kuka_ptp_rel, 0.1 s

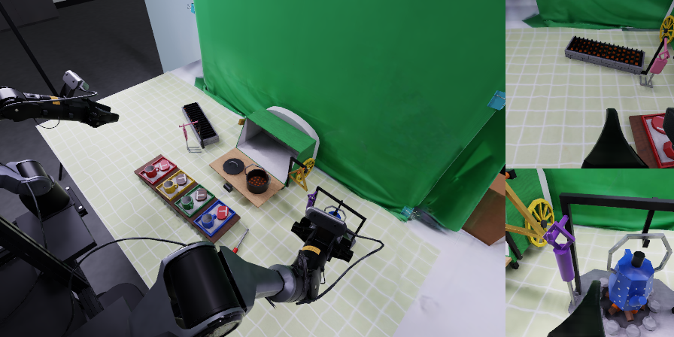R joints -15 115 -54 -48 -40 28, 498 -328 94, 88 24 -41, 26 -97 -1, 72. L joints 1 43 -29 1 25 -1, 251 305 216, 83 3 -56, 3 -100 0, 44. Camera 125 -444 698, 45 48 -75, 74 -68 0

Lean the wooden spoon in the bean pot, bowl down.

R: PTP_REL {A1 -0.46, A2 -1.15, A3 3.33, A4 1.78, A5 -1.01, A6 -1.89}
R: GRIP(64.7)
L: GRIP(44.3)
